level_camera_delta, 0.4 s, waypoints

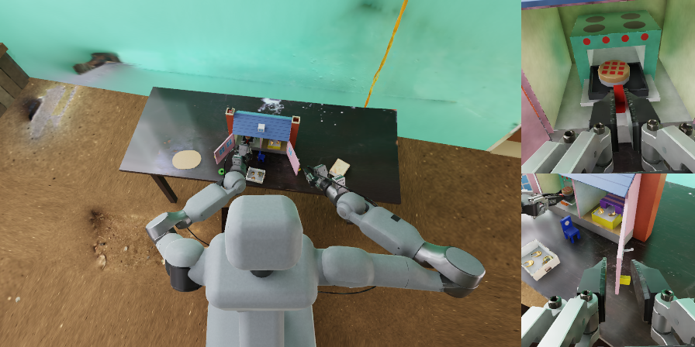R 206 1083 598, -38 50 78, 90 0 44, 23. L -63 1211 821, 15 34 93, 99 0 -16, 8. Camera 1274, 0 88 47, 100 -1 0

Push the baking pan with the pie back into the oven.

R499500499500500500501 L502498514500500500492
